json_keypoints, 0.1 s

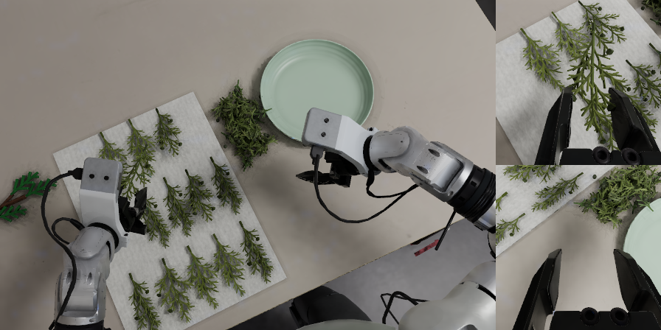R 301 -124 94, 40 59 -71, 82 -57 -1, 47. L 361 138 68, 61 -43 -67, -55 -83 3, 31. Camera 89 54 926, 27 -11 -96, -36 -93 0
{"right": {"points": [253.3, -194.4, 179.3, 273.3, -105.1, 94.8, 328.4, -143.2, 94.1]}, "left": {"points": [288.3, 189.8, 148.4, 347.0, 116.8, 69.2, 375.4, 159.4, 67.5]}}

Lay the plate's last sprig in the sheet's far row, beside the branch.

{"right": {"points": [251.3, -198.3, 178.6, 273.7, -109.7, 93.9, 327.8, -150.2, 92.8]}, "left": {"points": [301.3, 197.9, 148.0, 379.5, 152.3, 68.5, 387.1, 170.8, 67.9]}}
